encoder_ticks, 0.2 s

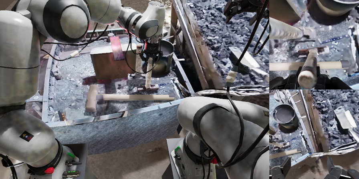R joints -13 -59 -8 -146 -6 111 -3, 319 -440 611, 40 -12 -91, -27 -96 0, 77. L joints -30 35 -16 -95 13 128 -46, 506 -164 256, 3 1 -100, -8 -100 -1, 32. Camera -213 -30 904, 63 -4 -78, -6 -100 0
1903,1373,1953,388,1979,3313,2017,77,1710,2445,1870,969,2194,3507,1523,32

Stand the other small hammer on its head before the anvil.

1903,1373,1953,388,1979,3313,2017,77,1696,2481,1872,1050,2193,3469,1519,0
